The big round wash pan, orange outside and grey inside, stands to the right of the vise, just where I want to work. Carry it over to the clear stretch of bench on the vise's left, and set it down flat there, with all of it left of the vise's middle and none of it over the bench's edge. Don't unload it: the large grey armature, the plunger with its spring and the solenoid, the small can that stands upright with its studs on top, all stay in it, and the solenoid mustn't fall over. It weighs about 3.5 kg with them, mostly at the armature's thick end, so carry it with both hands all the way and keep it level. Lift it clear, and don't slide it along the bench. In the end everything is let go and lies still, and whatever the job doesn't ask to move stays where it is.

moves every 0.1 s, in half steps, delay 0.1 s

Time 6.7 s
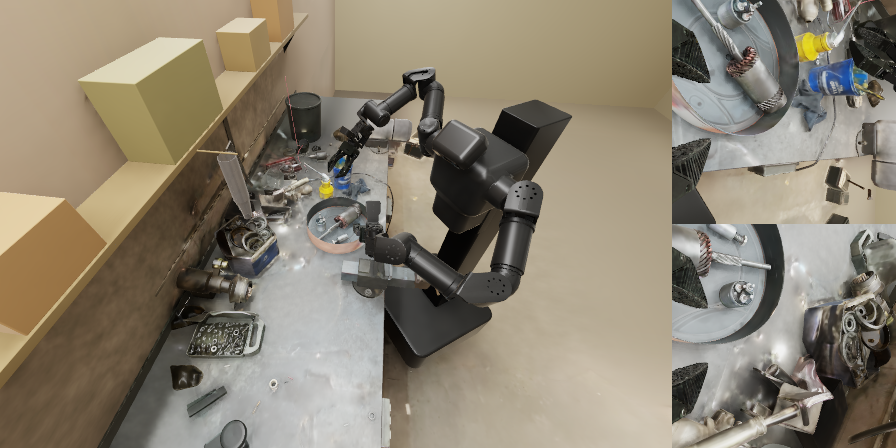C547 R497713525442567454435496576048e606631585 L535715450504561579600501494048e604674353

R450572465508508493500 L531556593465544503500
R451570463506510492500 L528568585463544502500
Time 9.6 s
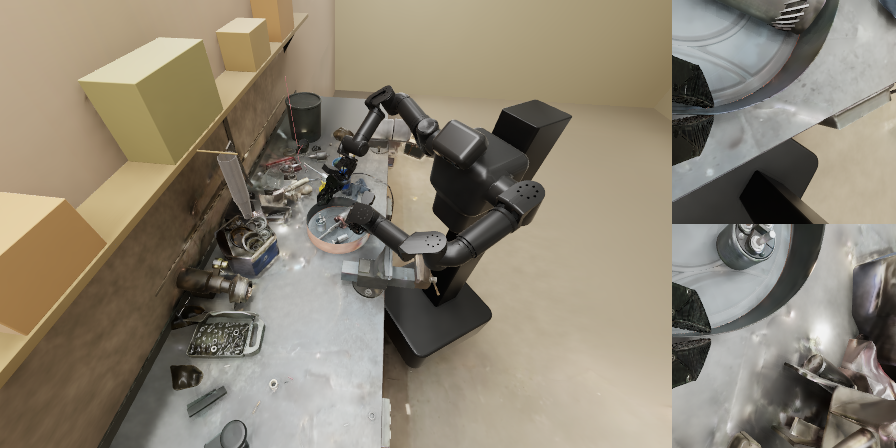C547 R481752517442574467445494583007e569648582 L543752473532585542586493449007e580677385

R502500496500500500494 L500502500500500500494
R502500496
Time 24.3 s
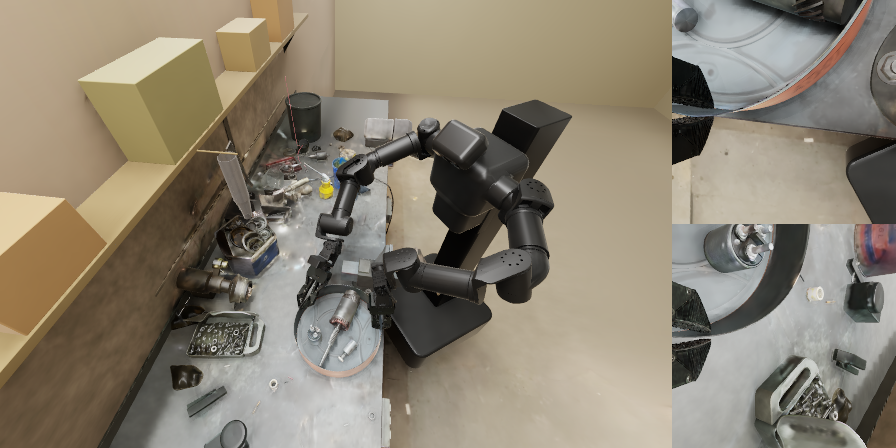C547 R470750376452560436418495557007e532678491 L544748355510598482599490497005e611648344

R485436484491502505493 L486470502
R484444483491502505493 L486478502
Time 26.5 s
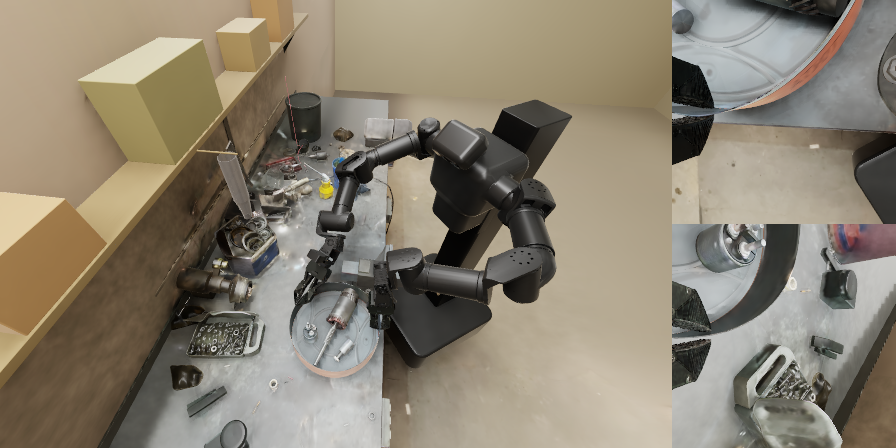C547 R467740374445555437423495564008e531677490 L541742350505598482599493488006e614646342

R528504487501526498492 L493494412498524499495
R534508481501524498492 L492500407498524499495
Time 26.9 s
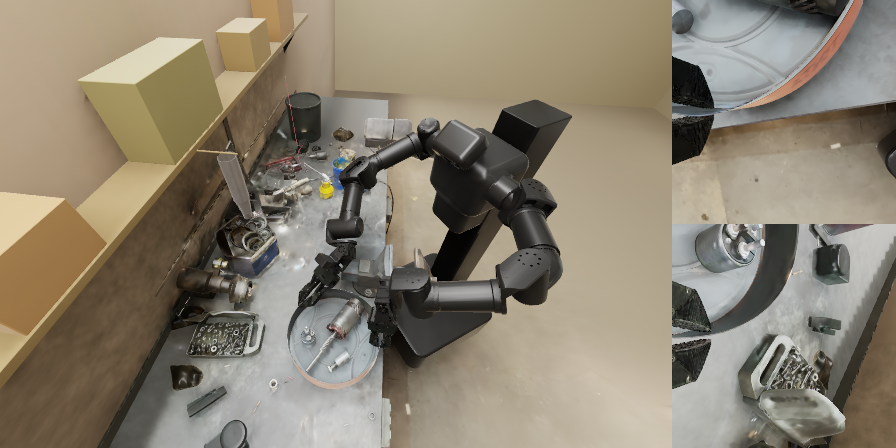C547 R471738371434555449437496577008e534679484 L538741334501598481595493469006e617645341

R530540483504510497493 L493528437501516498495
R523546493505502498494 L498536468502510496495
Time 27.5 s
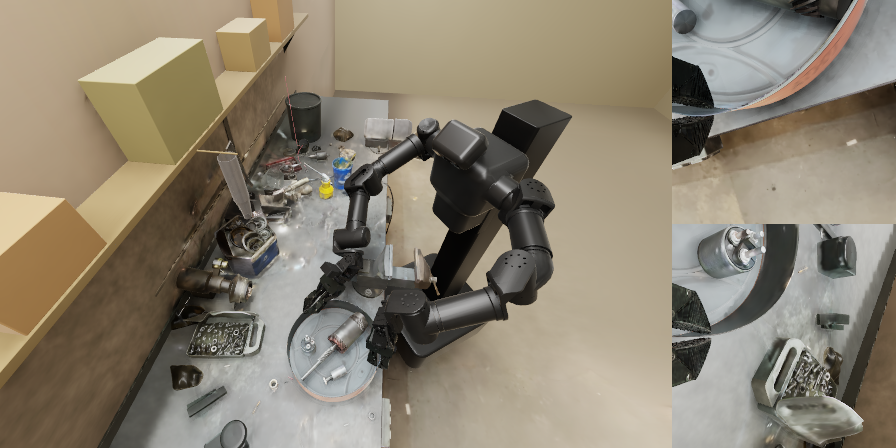C547 R474744368432555452441497580006e539683478 L536748323499598482591493458006e613649343

R513536502504492500495 L502522496
R509534504504492500500 L503522504
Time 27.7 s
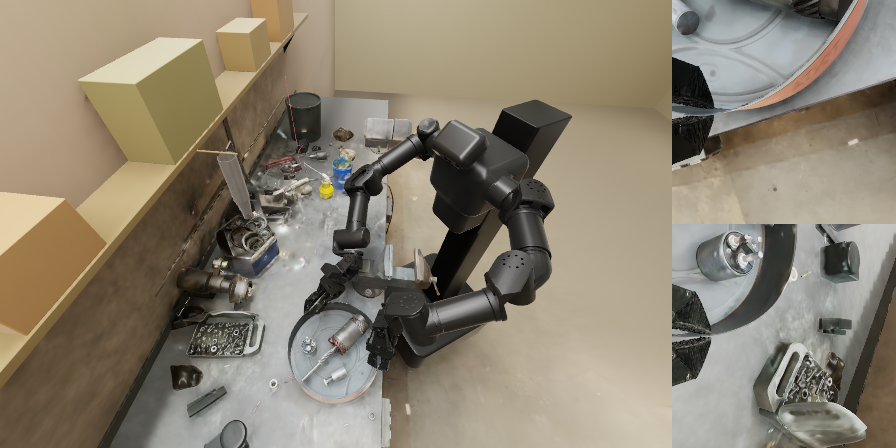C547 R474746367433555451439497579004e539683478 L536749322500598481591492458005e612650343

R510532503504492500500 L501520503
R511528505504496500500 L503514504
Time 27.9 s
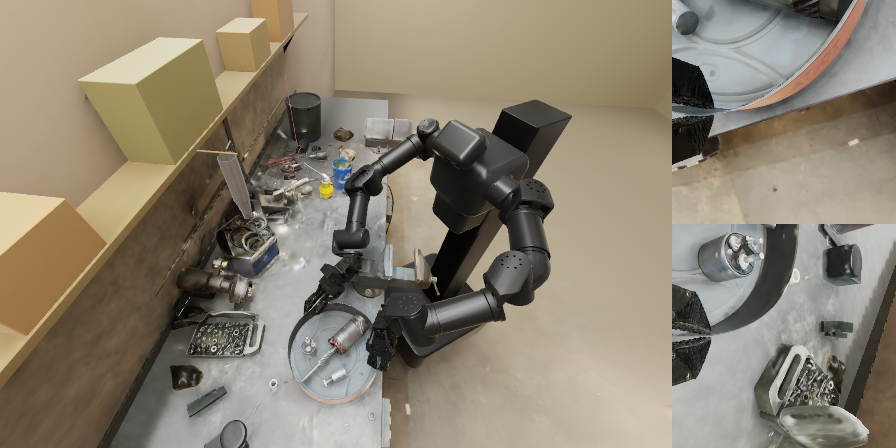C547 R474747367434555449437497578004e539683479 L536751322499598481591492458005e612650343

R513524506 L503510504
R513520504 L504508502
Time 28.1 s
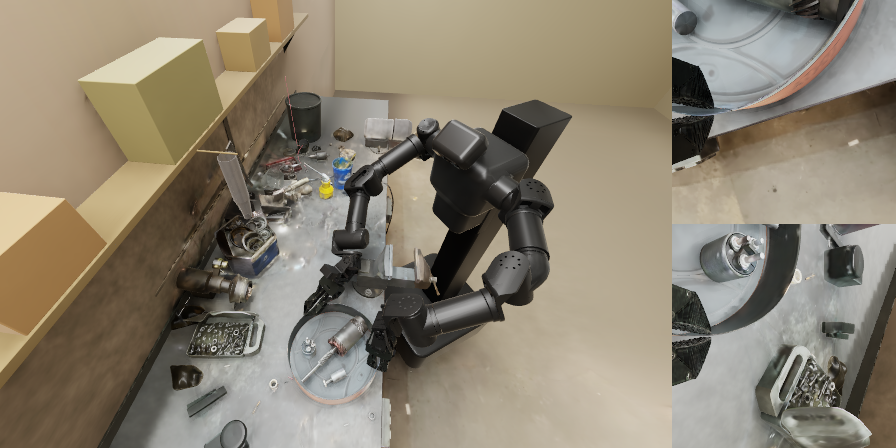C547 R474748367434555449437497578004e539684479 L536751322499598481590492458005e612651343

R512520503 L504506502
R512520503 L504506502
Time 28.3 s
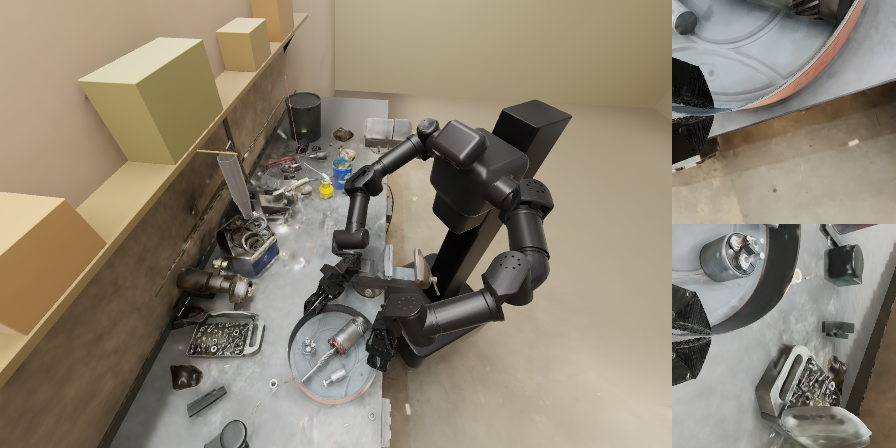C547 R474748367434555449438497578004e540684479 L536751322499598481590492458005e612651343

R512520503 L504506502
R512520503 L504506502
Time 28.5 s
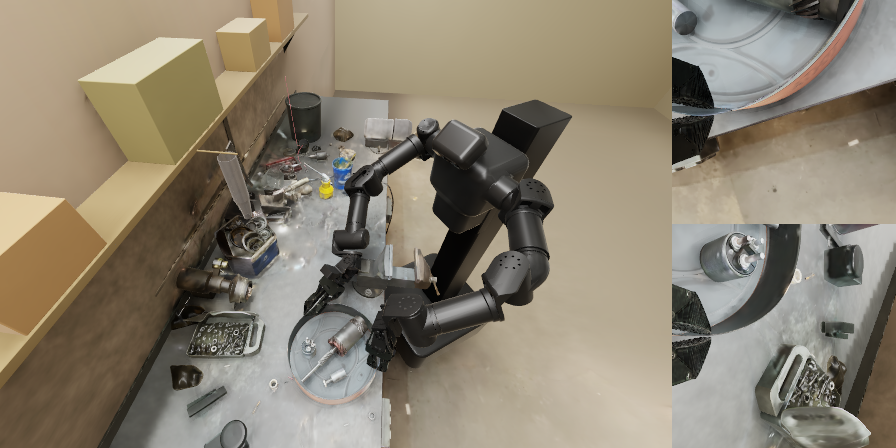C547 R474748367433555449437496578004e540684479 L536751322499598481591493458005e612651343

R512518503 L504506502
R512518503 L504506502
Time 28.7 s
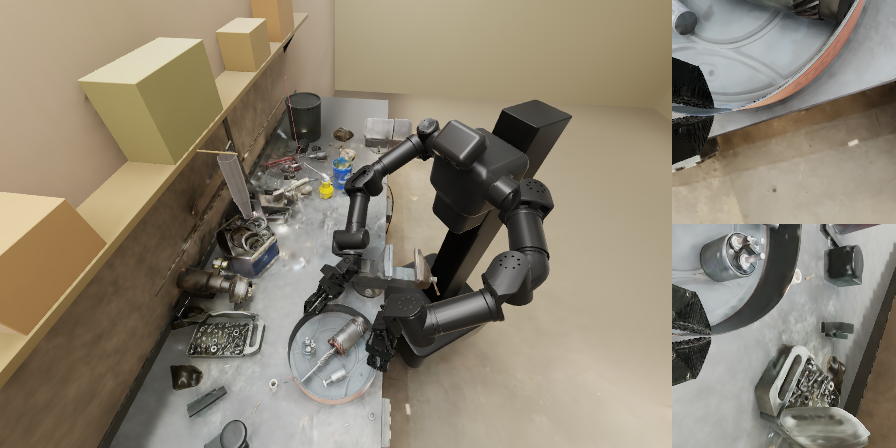C547 R474748367433555449437496578004e540684479 L536751322499598481591492458005e612651343

R512518503 L504506502
R512518503 L504506502
R512518503 L504506502
R512518503 L504506502
R512518503 L504506502
R512518503 L504506502
R512518503 L504506502
R512518503504498497534 L504506502500500500533
R512518503504498497534 L504506502500500500533
R508520506504498497528 L508508502499500497528
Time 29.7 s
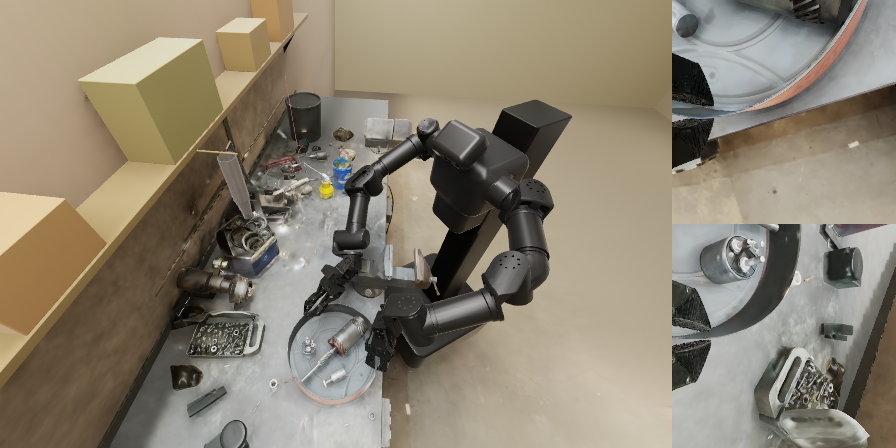C547 R476747365434554448436497577027e540684478 L535750323498598481591494458027e611650343

R496522518505502498511 L512510497499498497511
R490518520 L512510499
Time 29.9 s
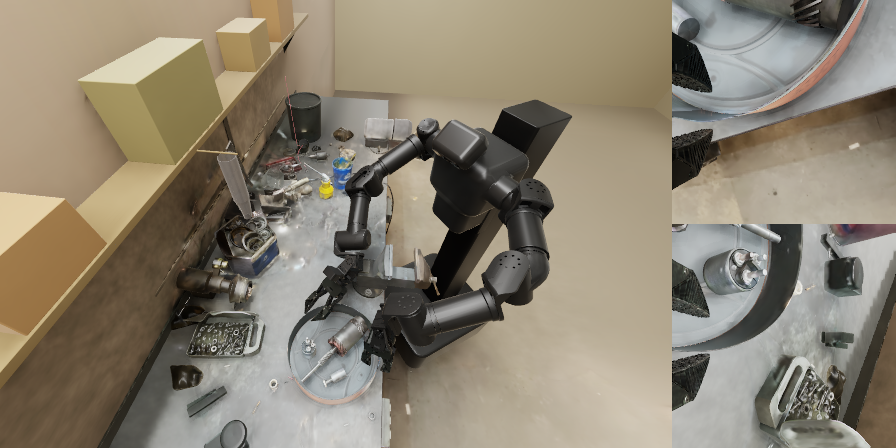C547 R477748366435555448436497577037e540684478 L535751323498598481591493458037e612650343

R491510514 L510508498
R494506508 L508506497
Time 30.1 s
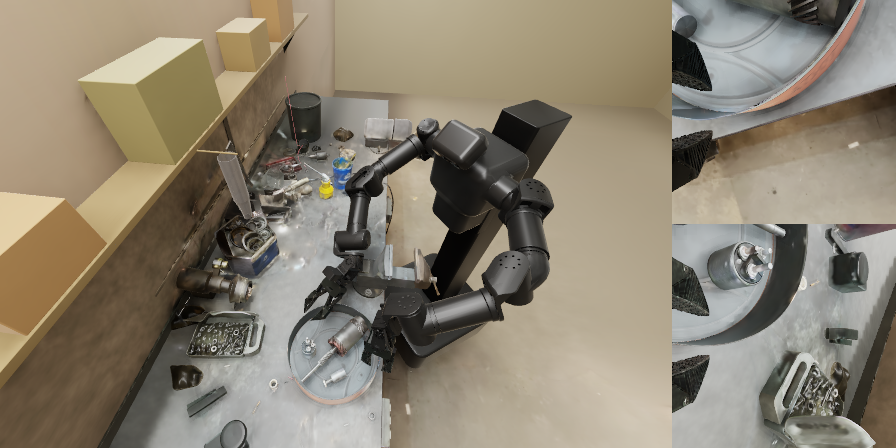C547 R476749367435556449436496577037e540684478 L536751323499598481591493458037e612651343

R497504505 L505502498
R498490504 L503490499
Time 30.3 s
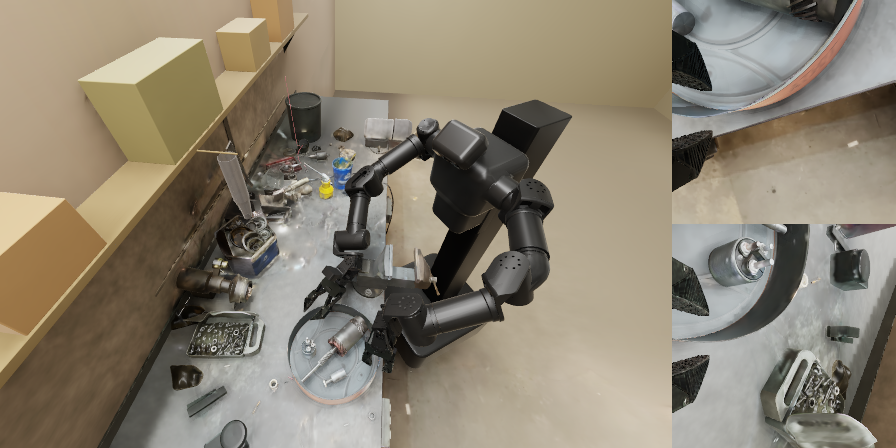C547 R476749367435556449437496577037e540684479 L536752323499598481591493459037e612651343

R501478503 L500478500
R503448499 L496450505
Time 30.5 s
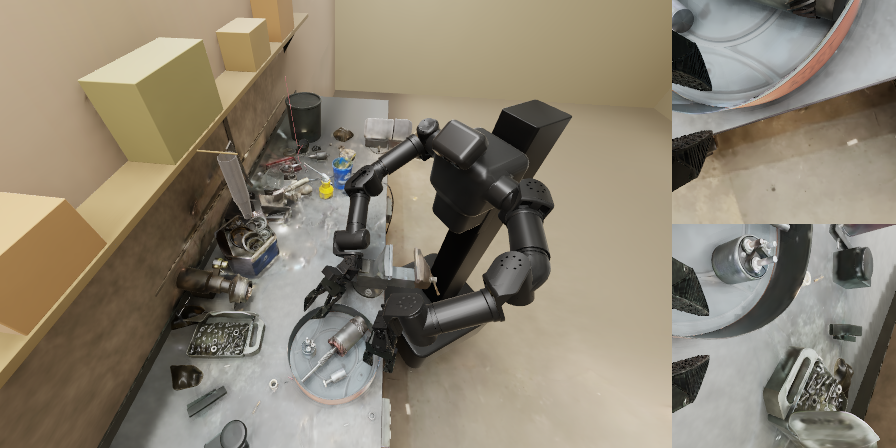C547 R476749368435557450437495577037e539684479 L537751323500598481591492459037e612650343

R504428500 L496432509
R512414508 L491418522
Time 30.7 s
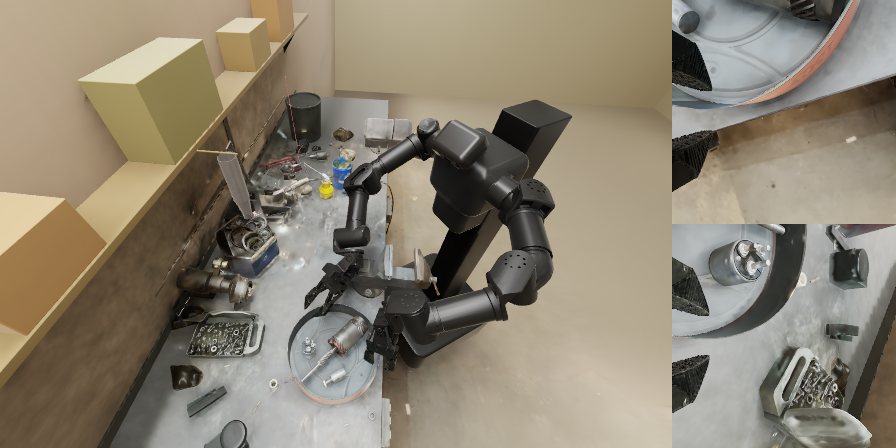C547 R477745368435557450437495577037e537682481 L537746323501598481591491459037e614648342

R521410517 L493414532
R530422521 L492424545
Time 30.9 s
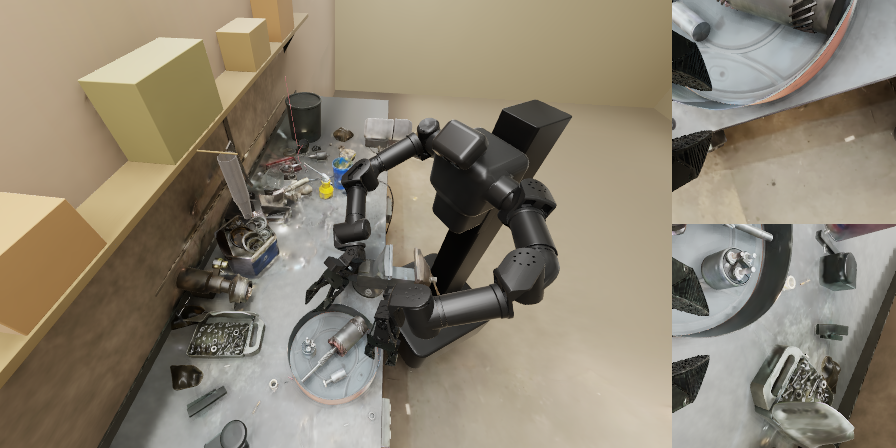C547 R480735371435557450437495577037e534679485 L538736327501598481591491459037e616644341

R533434525 L493436548
R528456520 L494456539
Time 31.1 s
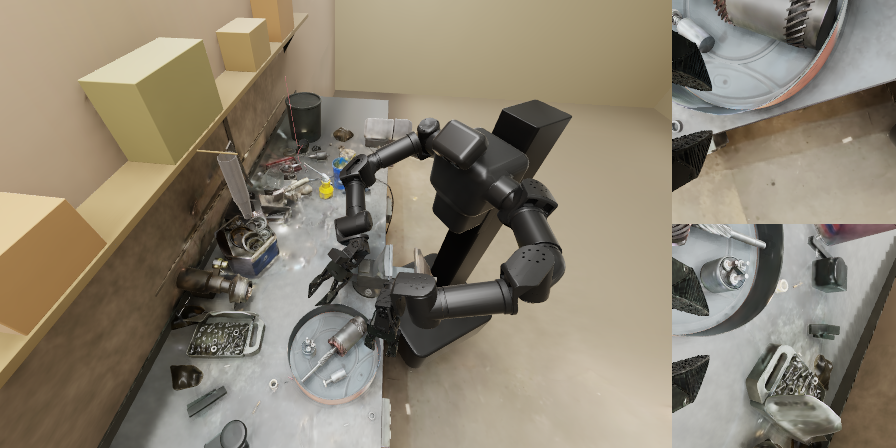C547 R482730372434557450437495577037e532678488 L537732330500598481591492459037e618642341

R520470514 L495470529
R510484507 L498486514
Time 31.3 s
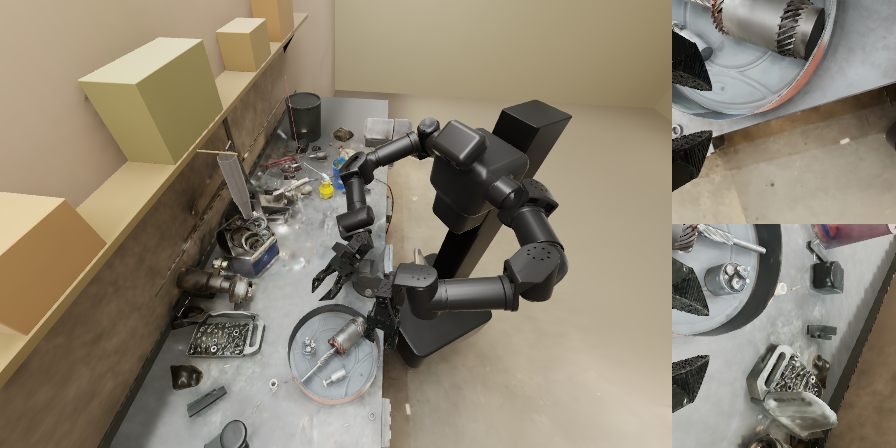C547 R485726375434556450437495577037e531678491 L537728334500598481591492459037e618640341

R502492501 L497492507
R498496499 L497494501
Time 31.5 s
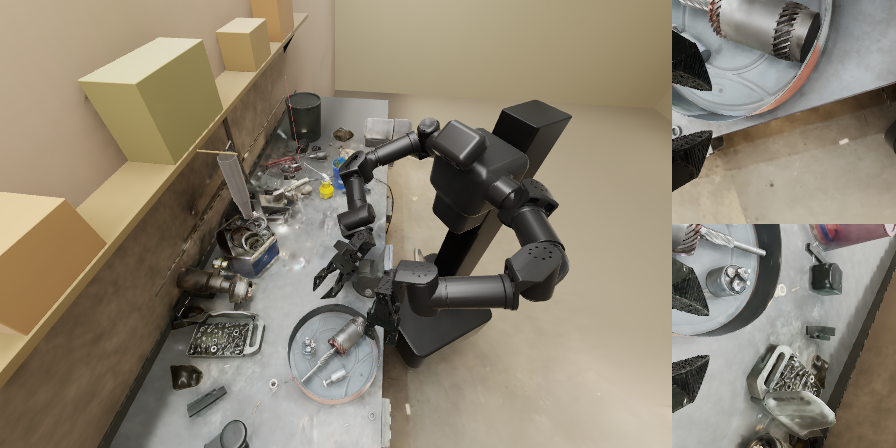C547 R486725375435556450437496577037e531678492 L537727335500598481591492459037e619640341

R501496498 L497494501
R501496498 L497494501
R501496498 L497494501
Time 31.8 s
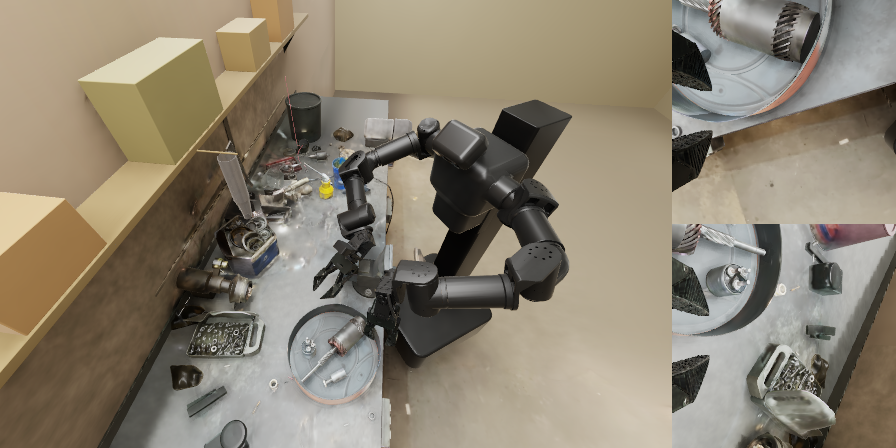C547 R486725375435556450437496577037e531678492 L537727335500598481591492459037e619640341

L497496501
hold
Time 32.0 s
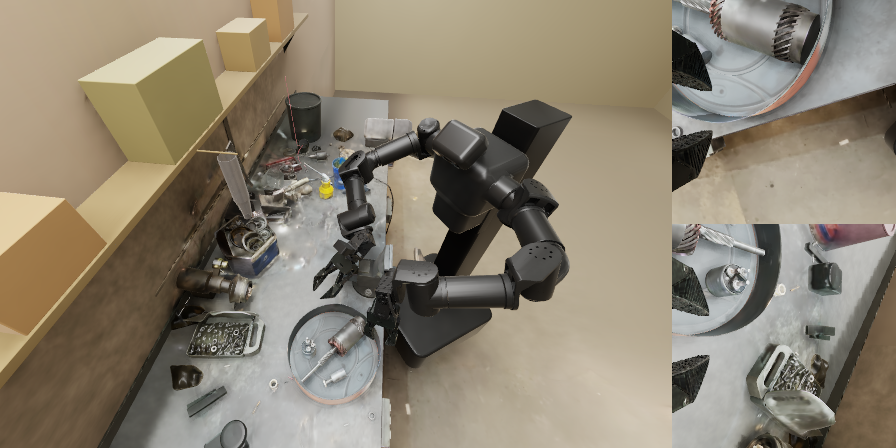C547 R486725375435556449437496577037e531678492 L537727335499598481591493459037e619640341

hold
hold
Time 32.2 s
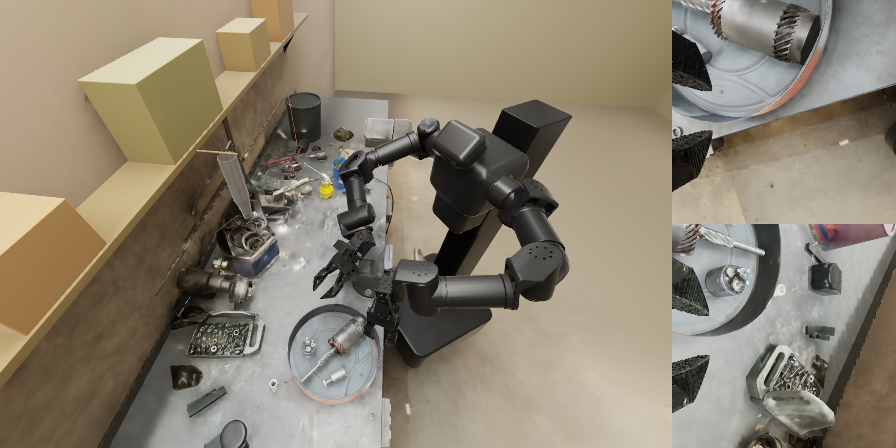C547 R486725375435556449437496577037e531678492 L537727335499598481591493459037e619640341

hold
hold
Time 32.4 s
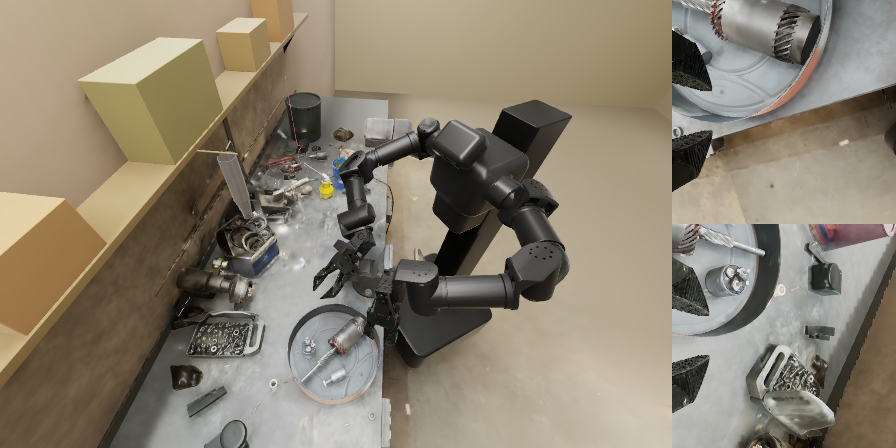C547 R486725375435556449437496577037e531678492 L537727335499598481591493459037e619640341

hold
hold
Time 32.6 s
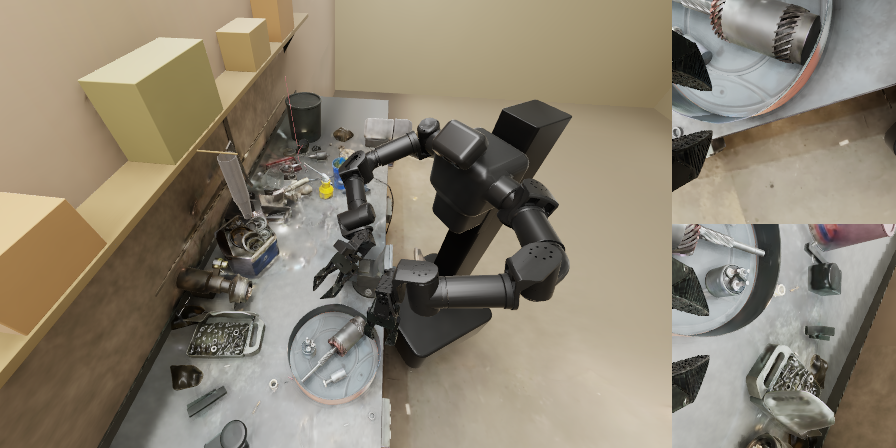C547 R486725375435556449437496577037e531678492 L537727335499598481591493459037e619640341

hold
hold
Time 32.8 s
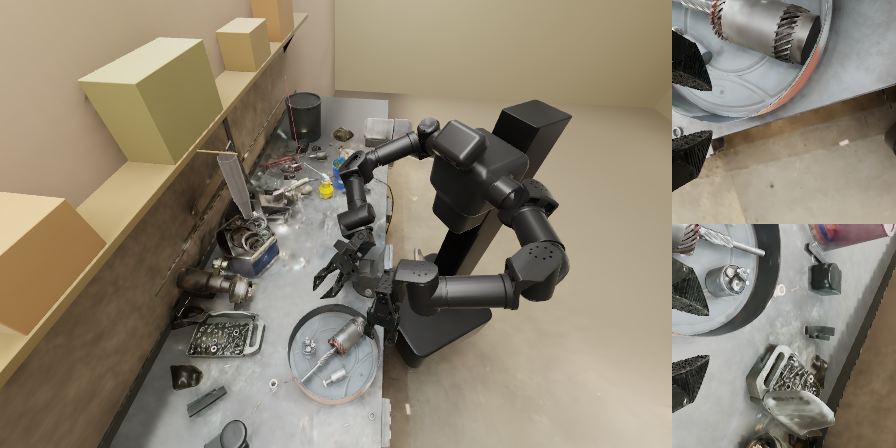C547 R486725375435556449437496577037e531678492 L537727335499598481591493459037e619640341

hold
hold
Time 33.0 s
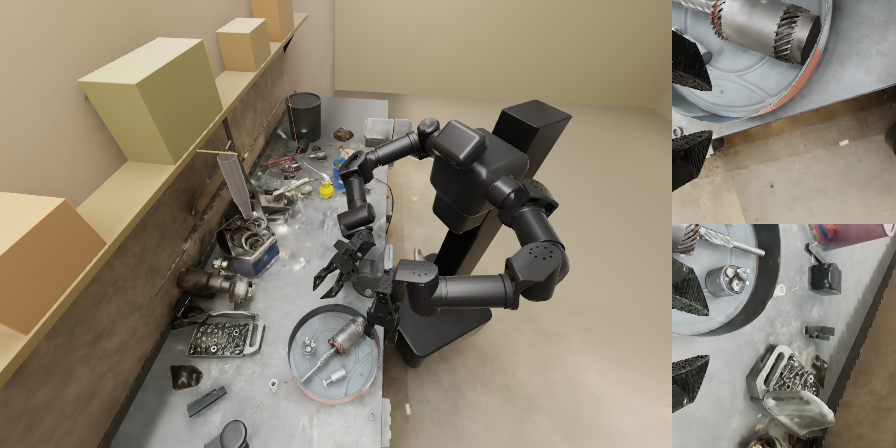C547 R486725375435556449437496577037e531678492 L537727335499598481591493459037e619640341

hold
hold
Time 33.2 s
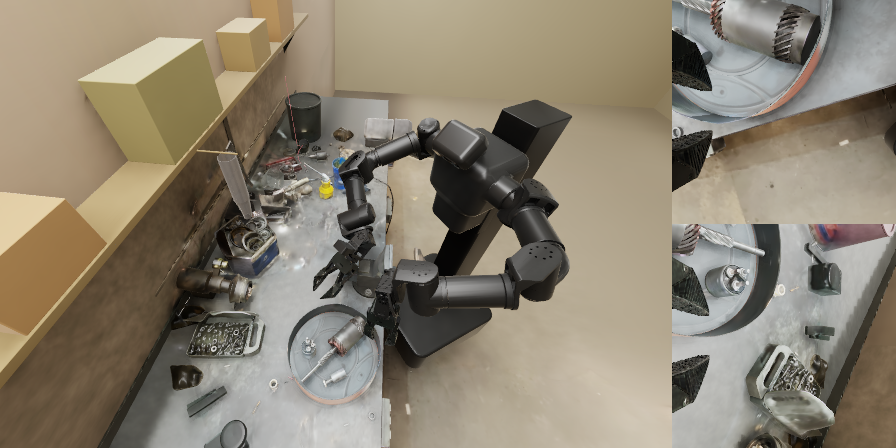C547 R486725375435556449437496577037e531678492 L537727335499598481591493459037e619640341

done
